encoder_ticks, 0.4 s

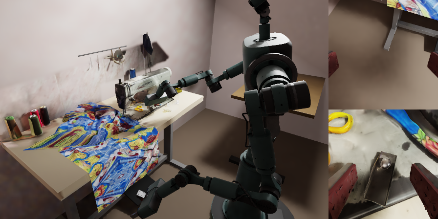R joints 160 -103 23 37 10 -81 -88, 730 -259 27, 47 -40 -78, -64 -77 0, 49. L joints -82 -89 104 -103 18 44 -21, 553 418 -120, 66 1 -75, 0 -100 -2, 86. Base. Camera 254 1011 690, 26 -85 -45, -96 -29 0
3873,876,2312,2464,2159,1121,1046,49,1112,1039,3236,877,2255,2552,1809,86,0,0,2048

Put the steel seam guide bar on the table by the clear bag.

3865,852,2357,2419,2114,1141,1038,47,1112,1039,3236,877,2255,2552,1809,86,0,0,2048
